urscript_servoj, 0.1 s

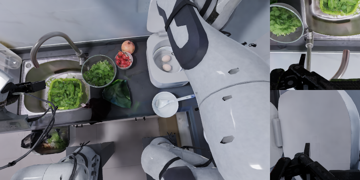R joints -20 -12 9 -124 25 148 59, 630 -311 445, 64 9 -76, 77 -1 64, 73. L joints -2 -64 13 -161 9 125 0, 343 276 386, 45 -2 -89, -1 100 -3, 88. Camera 150 -88 913, 24 -3 -97, -11 -99 0
servoj([-0.3545, -0.2071, 0.1617, -2.1617, 0.4447, 2.5835, 1.0287]) # right
rq_move(42) # right
servoj([-0.0425, -1.1129, 0.2271, -2.8164, 0.1526, 2.1791, 0.0000]) # left
rq_move(0) # left

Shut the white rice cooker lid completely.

servoj([-0.3356, -0.3573, 0.1242, -2.3273, 0.5340, 2.5932, 0.9357]) # right
rq_move(64) # right
